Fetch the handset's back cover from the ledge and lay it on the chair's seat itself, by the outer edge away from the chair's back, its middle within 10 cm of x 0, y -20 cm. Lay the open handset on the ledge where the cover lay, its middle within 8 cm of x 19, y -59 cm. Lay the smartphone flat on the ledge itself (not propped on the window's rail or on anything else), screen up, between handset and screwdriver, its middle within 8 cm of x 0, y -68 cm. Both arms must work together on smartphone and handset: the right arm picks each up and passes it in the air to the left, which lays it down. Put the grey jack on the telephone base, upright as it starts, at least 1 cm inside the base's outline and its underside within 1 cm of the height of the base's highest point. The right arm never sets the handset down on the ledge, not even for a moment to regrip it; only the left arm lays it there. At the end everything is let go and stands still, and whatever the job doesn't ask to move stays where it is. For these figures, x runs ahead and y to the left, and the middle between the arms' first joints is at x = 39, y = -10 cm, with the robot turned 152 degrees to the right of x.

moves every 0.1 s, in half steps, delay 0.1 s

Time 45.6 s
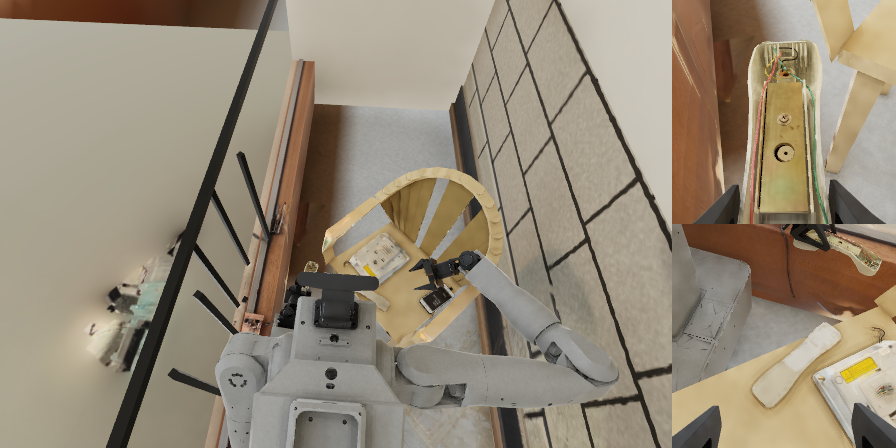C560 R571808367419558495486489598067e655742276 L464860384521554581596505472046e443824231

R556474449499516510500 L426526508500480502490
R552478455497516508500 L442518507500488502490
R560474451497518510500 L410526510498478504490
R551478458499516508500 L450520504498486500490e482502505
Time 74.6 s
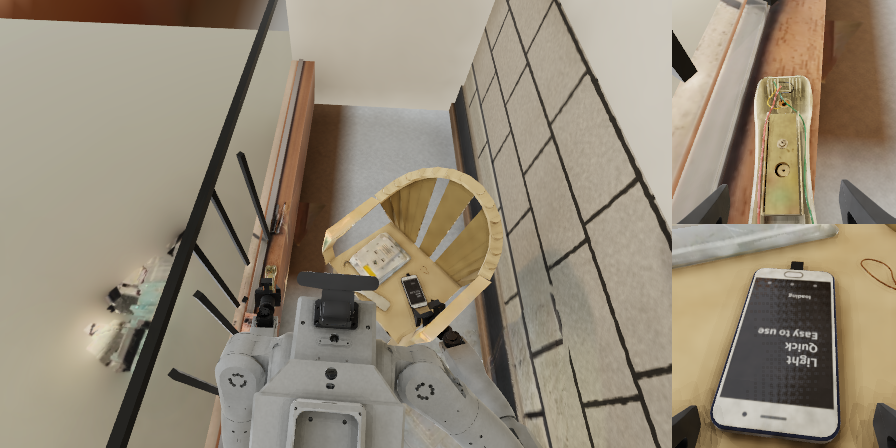C560 R589866364470547583594502533089e622790224 L426867387491555583600508506057e433825233

R485496533502496500500
R491494533
R496498520
R501502508
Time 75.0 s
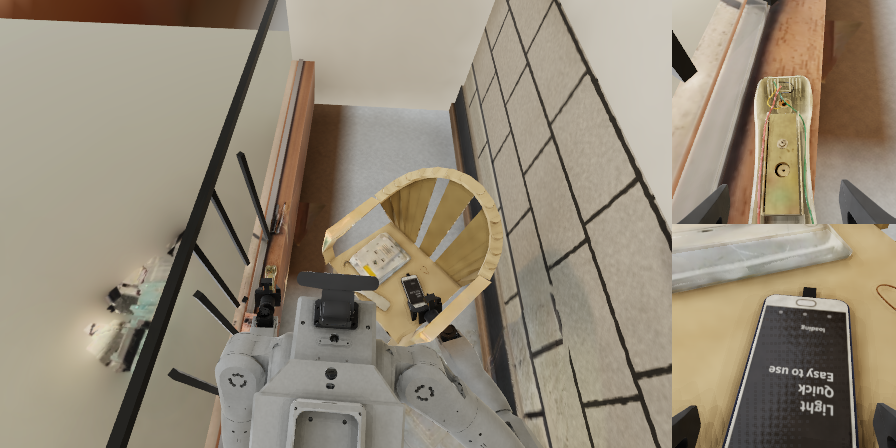C560 R585864370468546583594502535089e622794228 L426867387491555583600508506057e433825233

hold
R502504500
R502504500
R502502498
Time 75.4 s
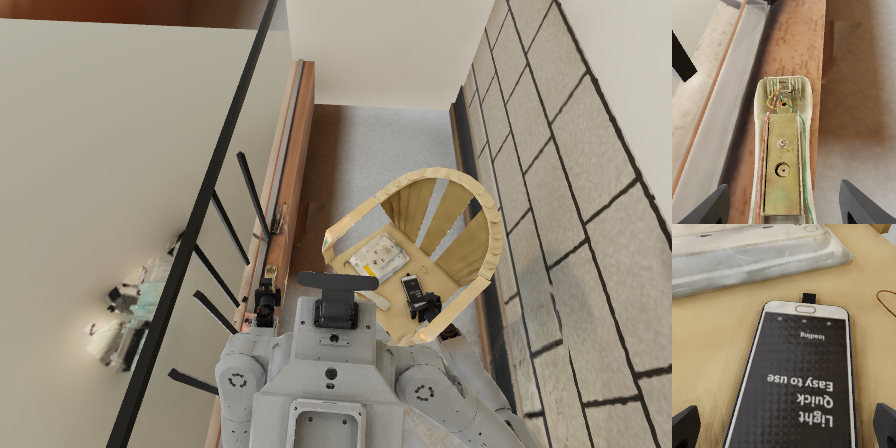C560 R585864371468546583593501535089e622794229 L426867387491555583600508506057e433825233

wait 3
R502504498
R503506494
R505512494 L502500500
R505516492
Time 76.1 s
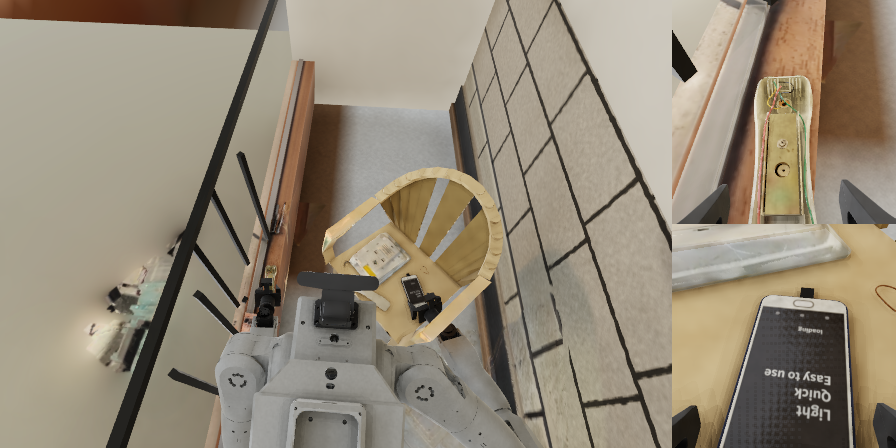C560 R586865370468546583594501535089e622794229 L426867387491555583600508506057e433825233

R504520498 L518496502500504498500
R500520502 L535494505500506498500
R496516504 L569488506500514498500
R499506508 L601484508500520498500
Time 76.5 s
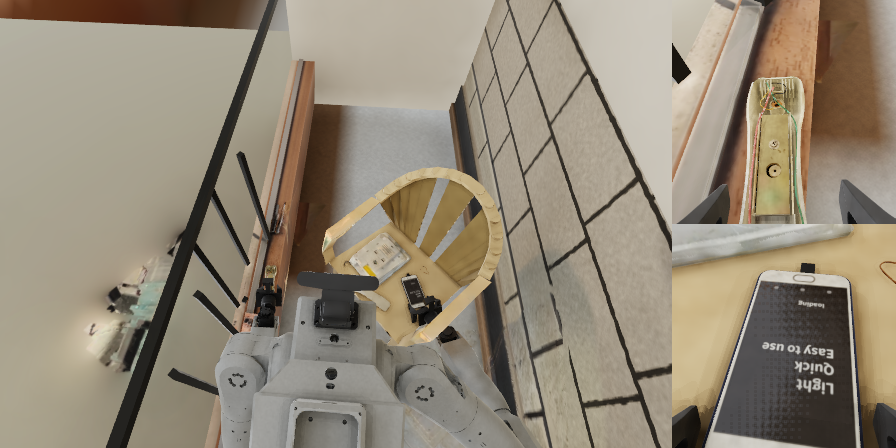C560 R586869369468547582594501535089e621795229 L430866387493556583600507504057e433825233

R500504504500500500475 L625478502502526496500
R500504502500500500475 L633474501503530494500
R502504500500500500486 L638476494501534492532
R502502500500500500488 L636480491499536494532
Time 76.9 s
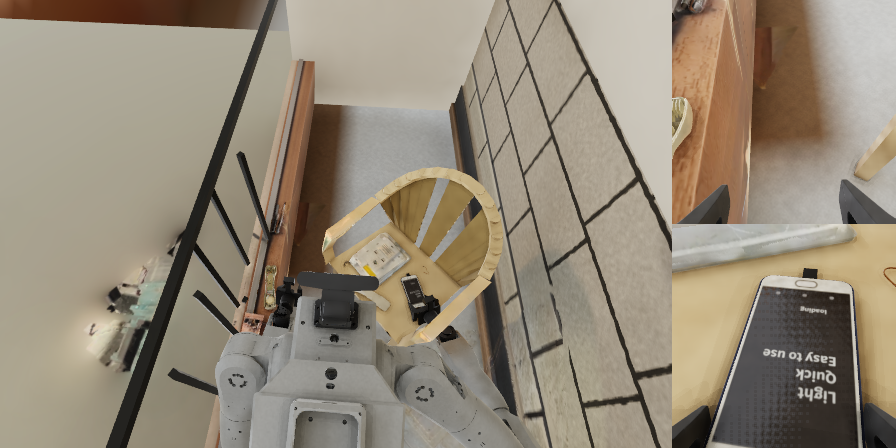C560 R586869370467546583593501536077e621796229 L456863386511555583599503485063e432825234

R502502500500500500488 L632478491497536492520
R502504500498500500488 L634476491497536492500
R502498500 L634476491497534490500
R502494500 L638476490495534490500e510524547
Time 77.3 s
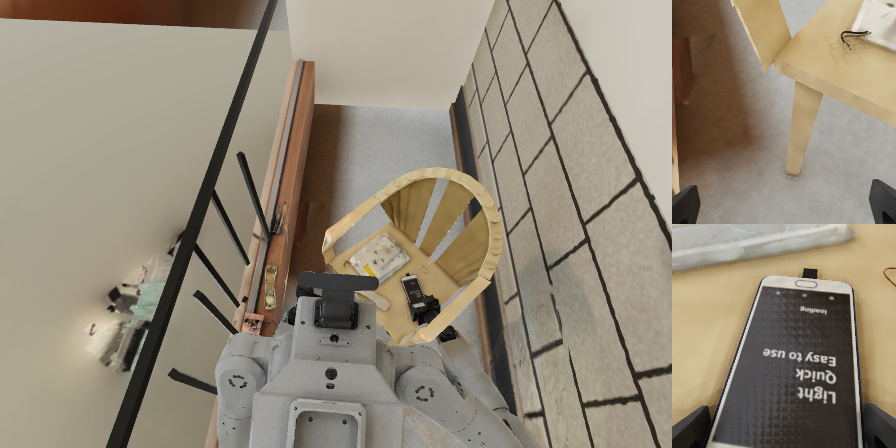C560 R586869370467546583593501536077e621796229 L484859383535556575592496461089e429828239

R502484500500498500490 L636480489493536493500
R500474498500494500490 L636480491495538492500
R500482496e516480501 L580488499498522496500e494518553
R499478494500486500490 L576490498500524500500
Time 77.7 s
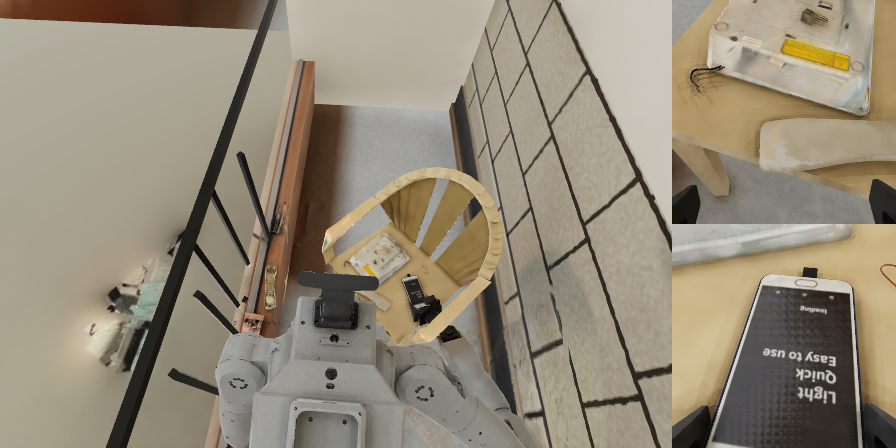C560 R587869369467548581593501537077e622794229 L512854380556555562578488439089e430832249

R498480498502488502490e523478508 L544496498500516502500e480512548
R500472498502480500490 L581498483498528498500
R505474494504468500490 L611490479500540500500
R505476488504454502490 L633488477502550504500
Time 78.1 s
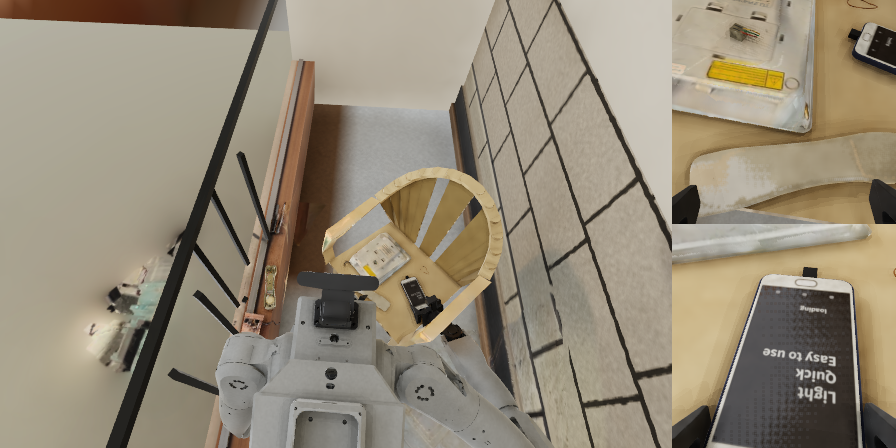C560 R586867367457549576588502548077e627789231 L526854376566555551567486427089e428835260

R515480489502452500490 L637486476507554507500
R519482490502452498490 L638488472511560509500e513514649
R513478493504452500490 L645494464513566511500e520506669
R511478493504452500490 L657498455515574513500e538498687
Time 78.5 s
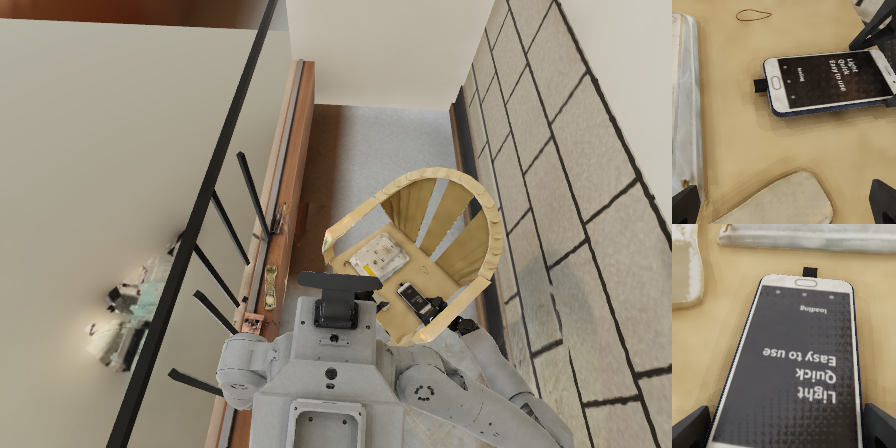C560 R588865362437549560570503571077e636781239 L547851370577556532545489411089e429838277

R510476495504450500490 L660498450515576513500e554490688
R514478495504450500490 L661498452517576513500e570480689
R516474501506452499490 L639496462515566511500e570478663
R516474503508454501490 L620492470515556507500e568476637
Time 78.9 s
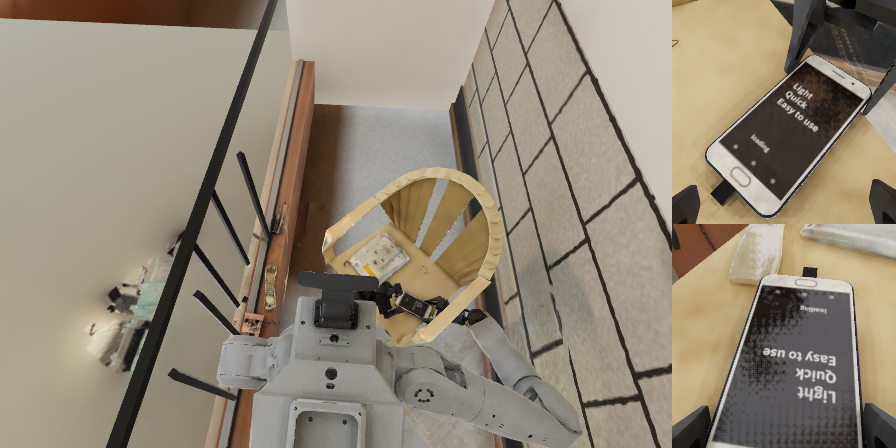C560 R589864356418548530536504593077e642777250 L567853362580559508514495401089e433837299

R512476503506458501490 L583492485510538505500e552480598
R508478505506464501490 L548494498508522503500e533486557
R507480509506476501490 L517494509504506502500
R503484512504486502490 L502496506
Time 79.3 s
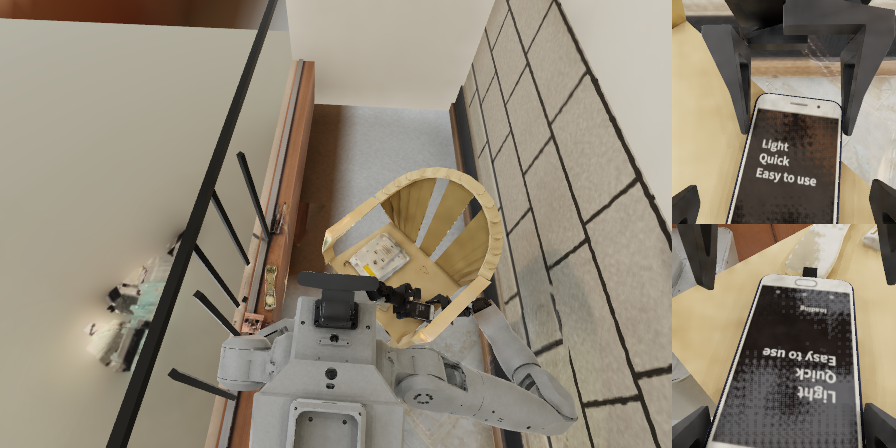C560 R592862354413548507509503600077e643779258 L581851359579561494492500400089e441835314

R499488508502494502490 L498504498
R497490506
R494494502
R494494502
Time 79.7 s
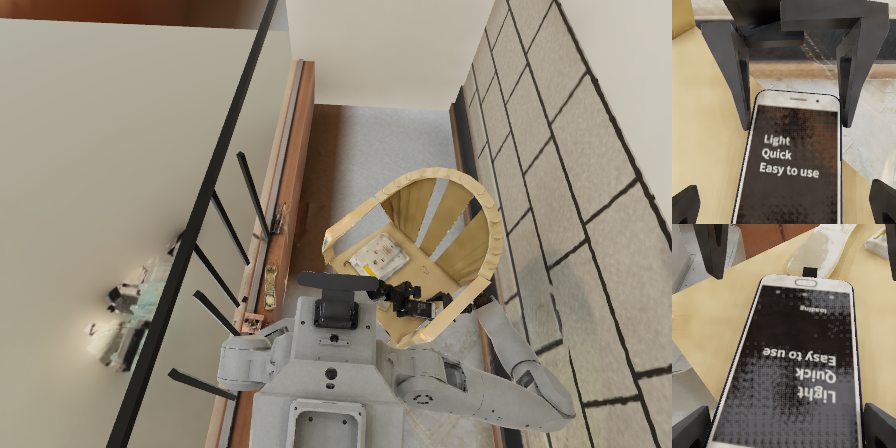C560 R593861355413548504506502600077e643780260 L581850360579561495493501400089e442835314

R496492502
R496492504
R496494504
R498496502
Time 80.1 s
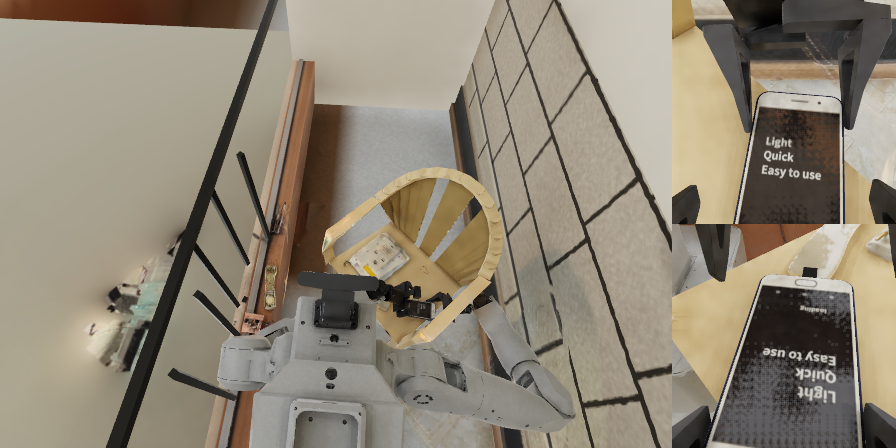C560 R593861355412548504505502600077e643780260 L581850360579561495493501400089e442835314

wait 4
L504508498
L506516498
L509528493
L511534493
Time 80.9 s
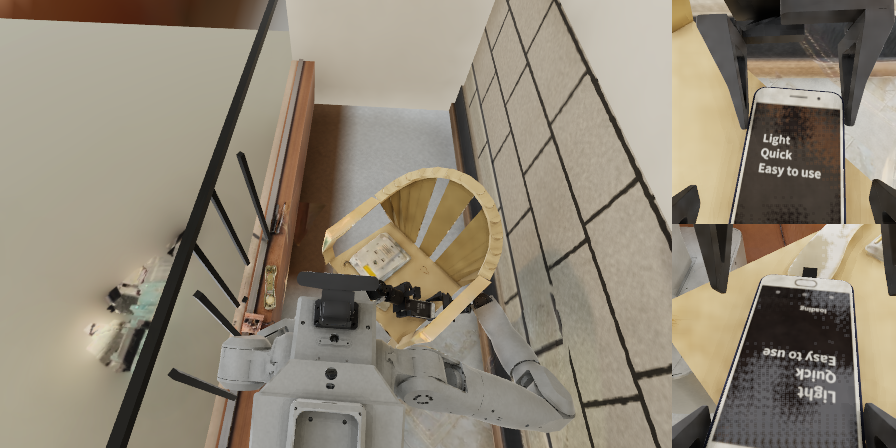C560 R593860355412547504505502600077e643780260 L581853360579562495493500400089e442835314

L511532493
L513528493
L512522495
L510520497
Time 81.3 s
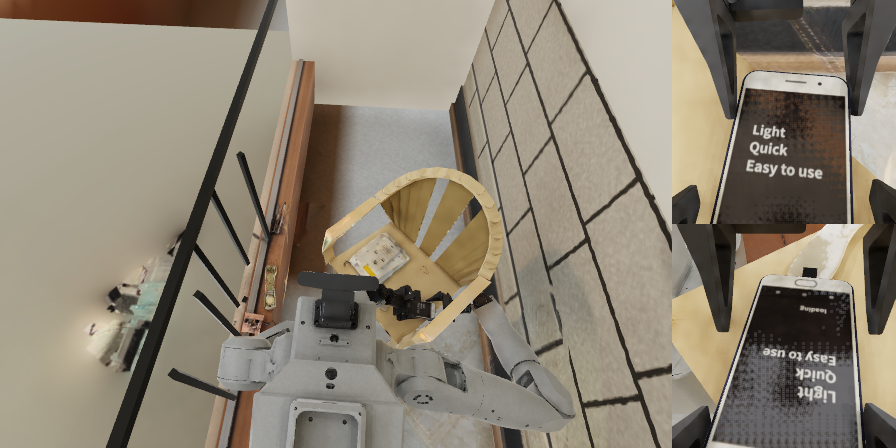C560 R593860355412547504505502600077e643780260 L582859359578562495493500400089e443835312

L508514497500500498474
L508510499500500498474
L506504499498500500485
L504502500498500500486
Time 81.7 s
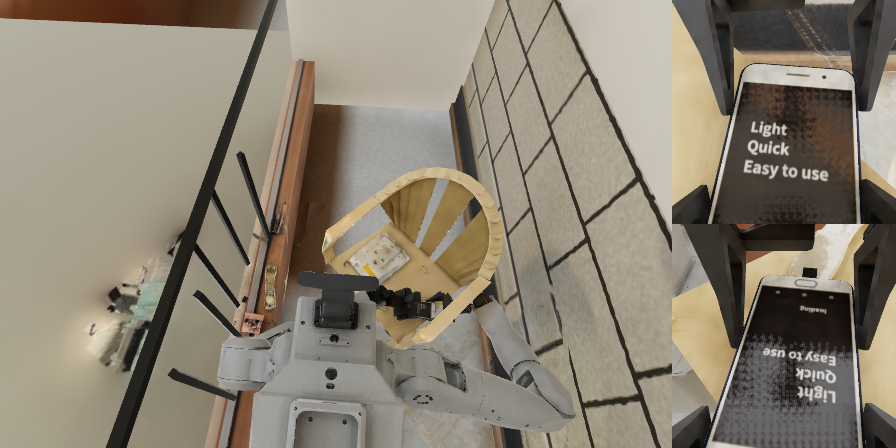C560 R593860355412548504505502600077e643780260 L583862359579562495493501400078e443835311

L504500500500500500486
L504500500
L504500500
L504500498
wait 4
R498500500500500500514
R498500500500500500514
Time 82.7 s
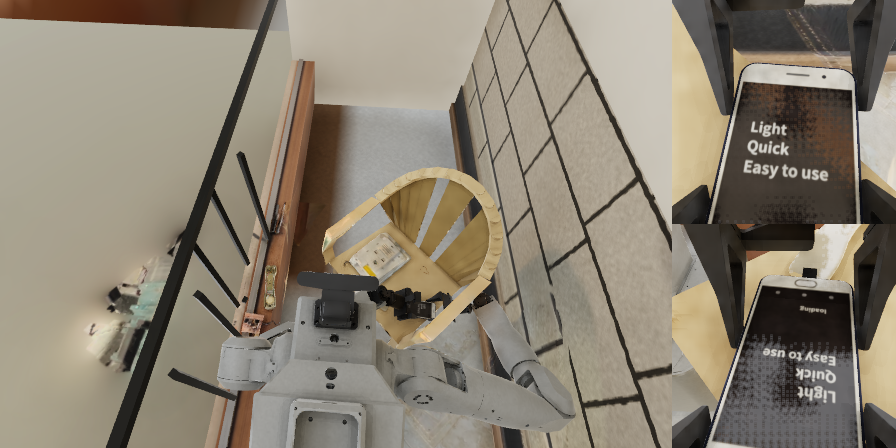C560 R593860355412548504505502600078e643780260 L583862359579561495493500400078e444835311

R498500500500500500511
R508510495 L502494500
R508510495 L502490502
R506508496 L502492502
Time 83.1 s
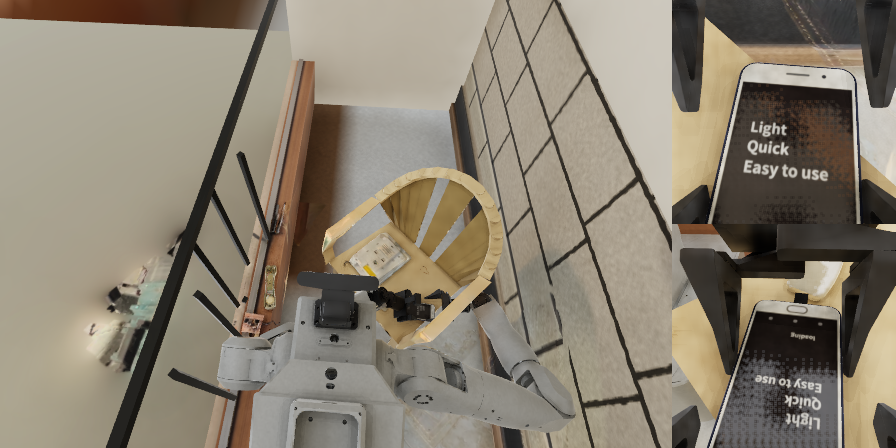C560 R591859356411546504505501600089e643780260 L583865357577563494493500400078e444836311

R504504498 L502494502
R504502498
R506502498
R518504498 L498494500
R530506499 L496494500
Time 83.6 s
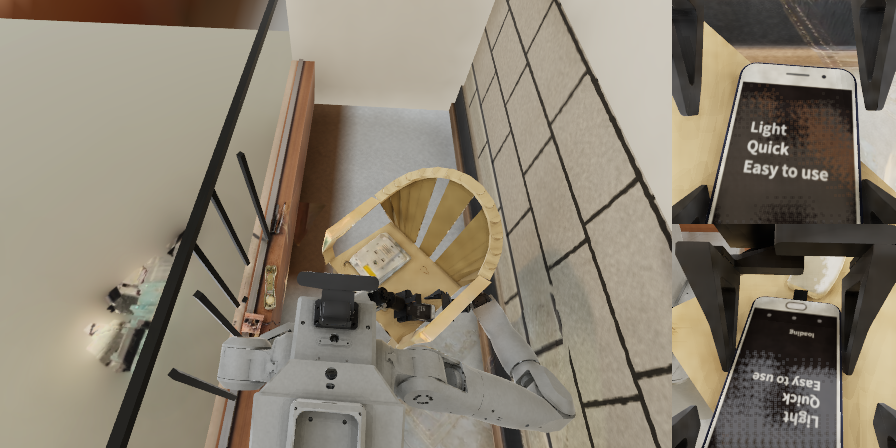C560 R592859356411546504505501600089e643780260 L583864357578563494493500400078e444836310

R542508498 L482486504500498498490
R546508498 L466482507498494500490
R536504503 L437476517496482498490
R524500504 L410480528494470499490
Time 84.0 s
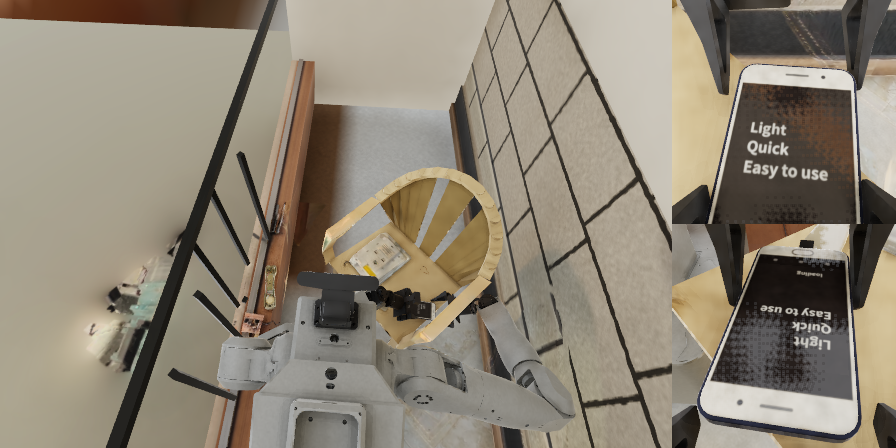C560 R599861354412547503505502600089e643780260 L581858358580560497495501400078e441836309

R512498503 L382492534490454495490
R506498501 L370506529485446493490
L358508534483436491490e464506330
L347500541483428487490e484498315
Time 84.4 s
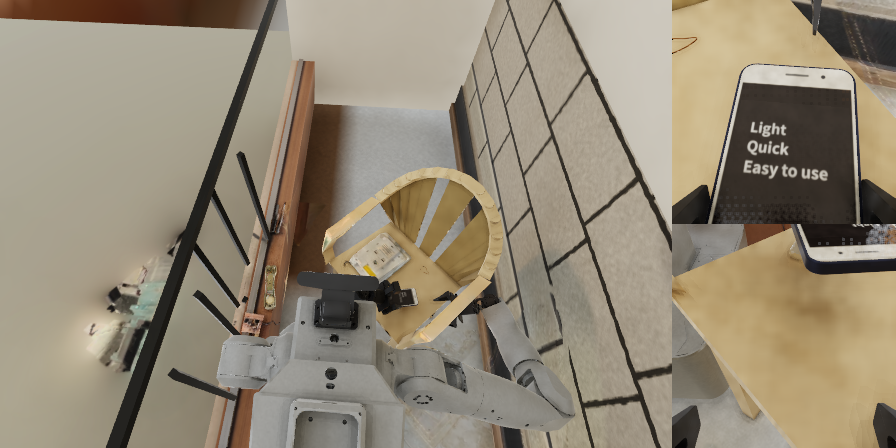C560 R601862355412547503505502600089e643780261 L562855368580558517523496403078e432838295

L339498546485424487490e497490316
Re500500500 L368502535487440491490e489490364
L394506523490454495490e489490397
L382508524490450495490e499484392
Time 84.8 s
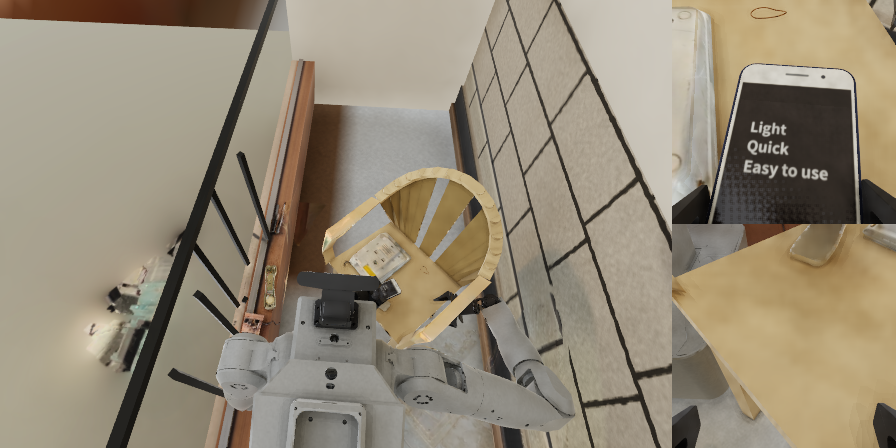C560 R601861355412547503505502600089e643780261 L543854375575555538551489415078e430837274

L373512523492450497490
L367510523496450498490
L365512517500454502490
L366516511502460506490
